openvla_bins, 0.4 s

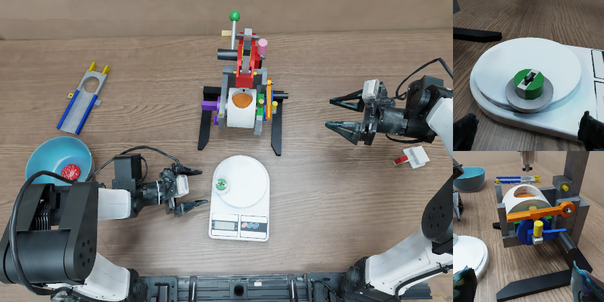R 239 -85 661, -92 -17 34, 29 -89 34, 59. L -67 92 750, 94 -8 34, 20 93 -32, 69. Camera 792, -1 -35 -94

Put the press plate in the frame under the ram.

128 128 128 128 128 128 167 144 125 133 135 127 128 197
